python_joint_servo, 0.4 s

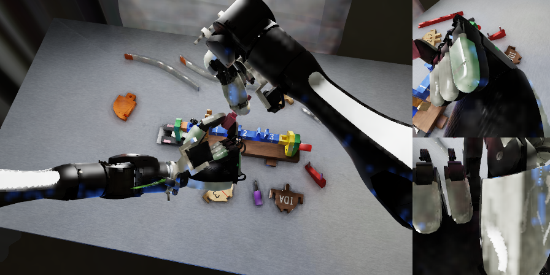R joints 5 -109 100 -16 -68 -50, 469 -5 191, -53 2 -85, -83 -19 52, 12, tips 39 92 66, 42 58 73, 24 77 -1, 40 74 -13, 55 71 -26. L joints 44 -62 55 -136 24 -16, 451 16 160, 98 -21 1, -17 -85 -51, 13, tips 21 -90 81, 23 -53 86, 15 -74 14, 32 -73 3, 49 -72 -7. Camera 152 16 750, 40 6 -92, 14 -99 0
right.servo_j([0.088, -1.910, 1.744, -0.275, -1.186, -0.877])
right.gripper.move(0.012)
right.move_thumb(0.039, 0.092, 0.066)
right.move_index(0.042, 0.058, 0.073)
right.move_middle(0.024, 0.077, -0.001)
right.move_ring(0.040, 0.074, -0.013)
right.move_little(0.055, 0.071, -0.026)
left.servo_j([0.772, -1.083, 0.959, -2.369, 0.424, -0.273])
left.gripper.move(0.013)
left.move_thumb(0.021, -0.090, 0.081)
left.move_index(0.023, -0.053, 0.086)
left.move_middle(0.015, -0.074, 0.014)
left.move_ring(0.032, -0.073, 0.003)
left.move_little(0.049, -0.072, -0.007)

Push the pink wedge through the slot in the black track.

right.servo_j([0.146, -1.967, 1.876, -0.247, -1.211, -0.963])
right.gripper.move(0.029)
right.move_thumb(0.039, 0.095, 0.067)
right.move_index(0.042, 0.055, 0.074)
left.servo_j([0.813, -1.043, 0.920, -2.389, 0.459, -0.314])
left.gripper.move(0.000)
